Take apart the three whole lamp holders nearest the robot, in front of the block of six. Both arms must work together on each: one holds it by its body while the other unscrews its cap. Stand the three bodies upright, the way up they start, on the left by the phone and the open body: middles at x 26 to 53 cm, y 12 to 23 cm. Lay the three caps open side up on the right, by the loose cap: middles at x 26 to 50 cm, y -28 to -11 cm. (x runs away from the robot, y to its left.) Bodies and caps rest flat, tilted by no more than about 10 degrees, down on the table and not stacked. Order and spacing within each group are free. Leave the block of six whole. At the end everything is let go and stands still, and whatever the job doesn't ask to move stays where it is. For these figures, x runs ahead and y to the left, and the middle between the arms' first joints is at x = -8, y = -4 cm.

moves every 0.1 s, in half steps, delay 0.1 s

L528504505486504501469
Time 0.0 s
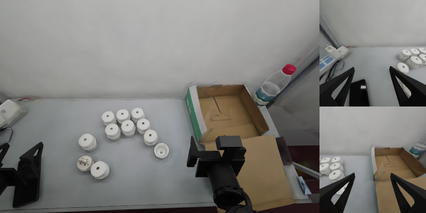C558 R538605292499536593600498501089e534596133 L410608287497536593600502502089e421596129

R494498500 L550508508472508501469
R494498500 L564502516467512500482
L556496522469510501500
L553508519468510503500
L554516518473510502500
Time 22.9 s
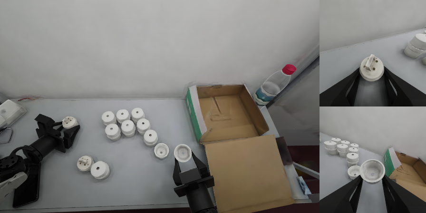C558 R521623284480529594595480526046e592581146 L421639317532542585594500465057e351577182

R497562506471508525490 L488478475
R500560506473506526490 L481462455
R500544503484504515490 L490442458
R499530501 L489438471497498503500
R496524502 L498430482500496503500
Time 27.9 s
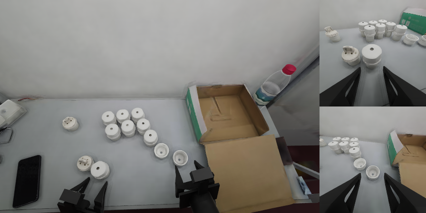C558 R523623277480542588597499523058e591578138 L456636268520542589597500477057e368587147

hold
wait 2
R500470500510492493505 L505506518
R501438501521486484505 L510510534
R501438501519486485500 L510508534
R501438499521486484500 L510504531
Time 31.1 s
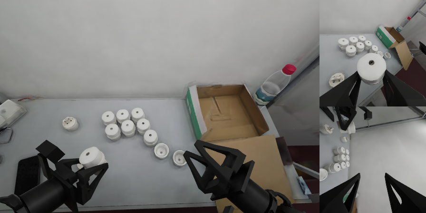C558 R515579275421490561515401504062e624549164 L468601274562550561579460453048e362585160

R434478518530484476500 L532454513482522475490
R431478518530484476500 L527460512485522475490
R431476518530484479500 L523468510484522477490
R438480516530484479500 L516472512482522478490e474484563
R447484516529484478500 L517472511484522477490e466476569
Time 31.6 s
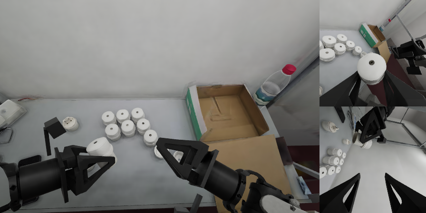C558 R498577277411494546496402479062e619560172 L477591275583540538555434448048e362587171

R471488514518492487500 L502482513494514489490
R478490515518490487500 L496488516493512490490
R472500507523486478500 L509484505485520481490e478478553
R482496511516492485500 L510490504488514486490e471472549
R483490512518492487500 L501490514492514488490
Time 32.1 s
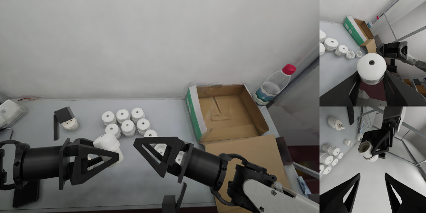C558 R491576279407501536484409462062e616564180 L481587274594530519535421450048e358583182

R480500506522486482500 L496488516491516483490
R483496509518490487500 L502496510490512488490e480476542
R489494512517492488500 L504500504496504496490e473470535
R487500505518490484500 L495494506
R486500506518490484500 L488490513
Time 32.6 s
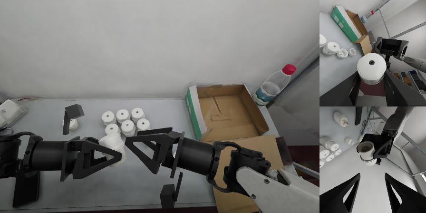C558 R487578279404510528476418447062e615565186 L480587275597524510526416452048e354578191

R488498510522488482500 L497494503e481478518
R486502509523486478500 Le478476518
R490500507516490485500 L494496503
R497492509508496494500 L492492512
R500496506 L497494506
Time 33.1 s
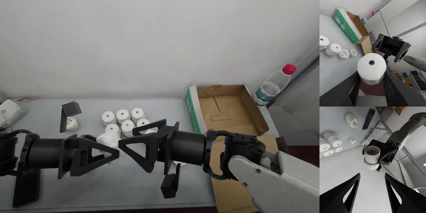C558 R485577280404518522472430434062e614565191 L480587276597524510526416452048e351575193

hold
hold
hold
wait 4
R476506505496496496500
R454512512490492490500
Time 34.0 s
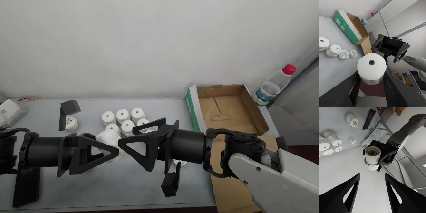C558 R484579280404522520471430435062e612566194 L480586276597524510526416451048e350574194

R443504518493488490500
R448494518495486490500 Le488484513
R472492515500492494500 Le484480515
R481496512 L500492497
R479504505e495498520 L503492497
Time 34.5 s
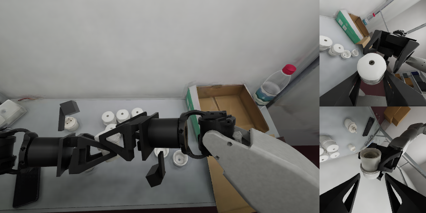C558 R474580283405529511472429435062e605571203 L479587276596524511527417452048e348572195

R485506505500502500460e501490520 L503498497
R494498500500500497460 L504496498
R500496500500500500460 L504496498e492488512
R500498500500500500460 L504498498e491486513
R497500500500500500460 L501492501
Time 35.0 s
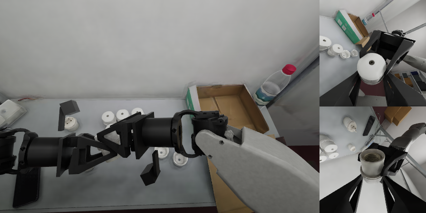C558 R473581284405529511471429436046e605571206 L480587276596524511526416452048e348571196

R497498500500500500460 L501494499
R497498500495494512490e505490513 L503496497507510487490
R499500499491486522490e501492517 L504494496512518475490
R501502501488482525490 L504494498514520470490
R503500503487484523490 L506494503514520470490
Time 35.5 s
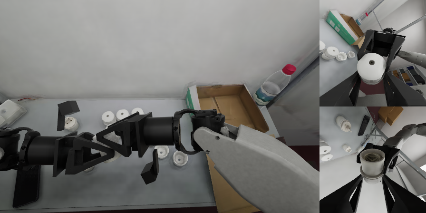C558 R472580283401517501486423437046e604570208 L479586275599510502509418444048e348571198

R499504507488486522490 L504496501513520471490
R499502507488486522490 L506496503513520471490
R499502507488484522490e483504525 L506500503513520471490
R499502507490484523490e481504529 L506498503514520470490
R500498511490486523490 L506498503514518470490
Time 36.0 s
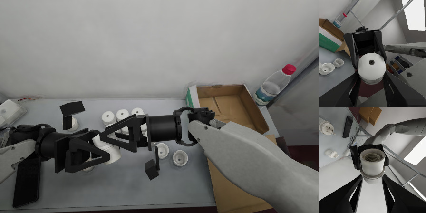C558 R472580283401496485512416447046e600573212 L479586274597484482476427435048e355576203

R499494510488486525490 L507496501513520471490
R496496510491488519490 L508500497510516477490
R496498516493492513490e483498530 L511502497508512483490
R495494514499496507490e493490529 L510506493504506490490
R495488517 L512508490
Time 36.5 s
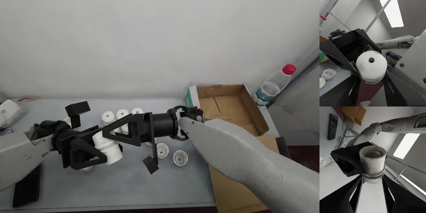C558 R472580284405479476530415456046e595574218 L479586273589469468455439434048e362580209

R494488516 L512504490
R493490513 L512506487
R493492513 L511510485
R495492512e502486518 L509510484
R497492506e506486514 L507508490
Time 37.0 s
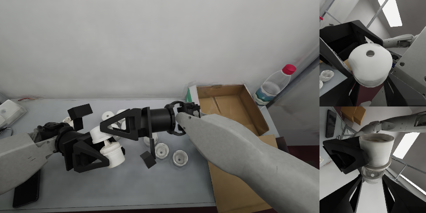C558 R470578287405479476530416455046e594573221 L480587271589468468455440434048e363580209

R502492507 L505504494
R506498503 L504504496
R504500501 L504504496
R503500503 L504502496
R503498503 L504502498
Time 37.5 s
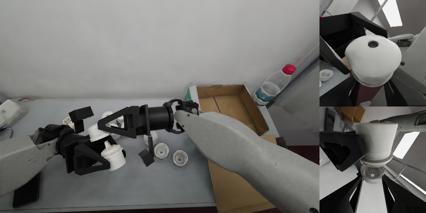C558 R469578287405479475530416455046e594572222 L481587271589468468455440434048e363581208

hold
hold
hold
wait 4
R518494519485508505490 L480516501503488511490
R538486538472516510490 L460532501508476521490
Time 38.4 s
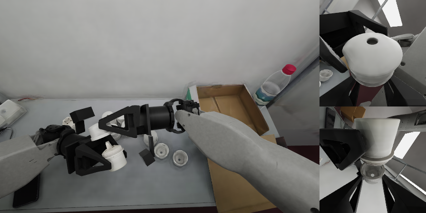C558 R470576289405477479531415457046e596572220 L482588271591471470458440432048e362580206

R542494528468520508490 L451536503511472524490
R536506511468520508490 L452534513509472525490
R526508489466518510490 L471524525509472522490
R519510482468520511490 L483514528511474521490
R519510477468520511490 L497512530511472521490
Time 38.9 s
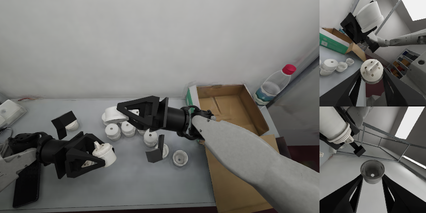C558 R479574294407465506533409476046e601573211 L474596277600493494491441420048e352575198

R522514477468520511490 L501512528509472522490e491498478
R529510481471520511490 L484512526508474521490
R529510481471520511490 L467516524508474521490
R533514479468520511490e522496436 L453520527509474522490
R536518476469520512490e522494436 L447518527511472524490
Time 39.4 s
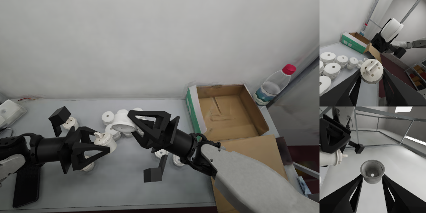C558 R486575291414461533540408495046e607572196 L469600286597512520524450417048e348572193

R540522472468522514490 L446520526509472522490
R541524470468522511490 L448522520509474522490
R540526469469520512490 L443528521508474524490
R541524473471520514490 L440524521509474522490
R539522476475520512490 L436524519509476519490e483484468
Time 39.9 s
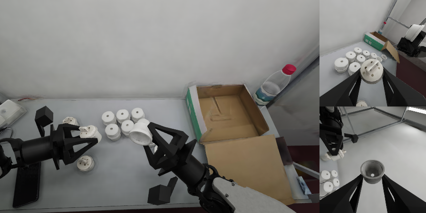C558 R496581285429464560552415510046e612568183 L456606294584529546554465423048e342567187

R533518476478516509490 L433526517508478518490e485486469
R526516481481514509490 L441528511505482515490
R526514483482514511490e504494463 L441530511503484514490
R528514482482514511490e503496459 L437530518506482514490
R526518478481514512490 L433530522506482517490
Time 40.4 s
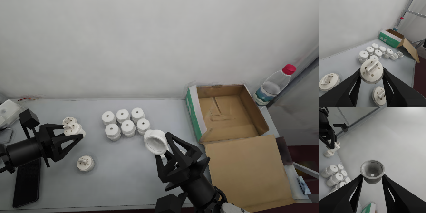C558 R505584282441471575560422517046e615565174 L441611298570535561570478432048e339564182

R529522475481516512490 L444546519506482517490
R533524476479516511490 L458560519506480517490
R533524476481514509490 L468566517505480515490e526534483
R539524476481516512490e501490452 L490570505506480514490e537548480
R543530472479518514490e496494442 L501578496505478515490
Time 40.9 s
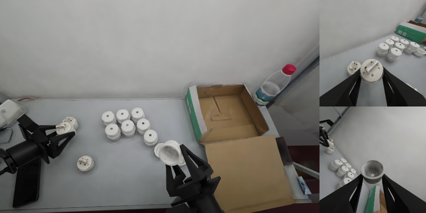C558 R513589277455479587570432520046e616562166 L429625304551541576584496446048e341567179

R533532470481516512490 L508558494503484511490
R533540465476516514490 L510542495502494504490
R540542466474520517490 L501538501
R541544470472522518490e479504431 L493528505
R536550473472522518490e467514423 L494520503
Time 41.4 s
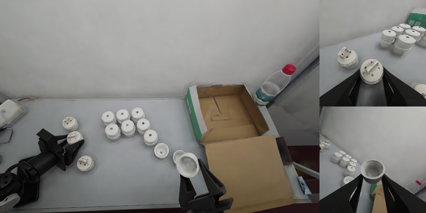C558 R524598271471493596581445521046e615561155 L430638303543542580588501452048e348574177

R526558475470524524490e452528423 L497508503500500500514
R509562473470522524490 L500502503500500500511
R501562484473520524490 L497500497500500500510
R501556501474522522490e435548453 L494496495
R500560511475520524490e426554456 L485478475
